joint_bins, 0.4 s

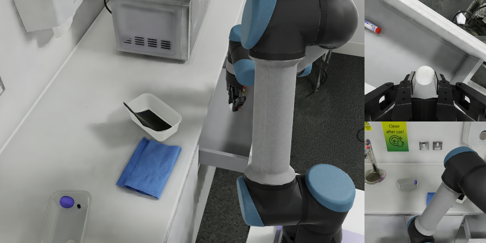R joints -248 -65 118 -143 -90 78, 321 -422 -9, 0 1 -100, -56 83 0, 30. Camera 128 665 1041, 23 -65 -72, -94 -33 0

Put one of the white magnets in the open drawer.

128 169 126 90 128 128 0
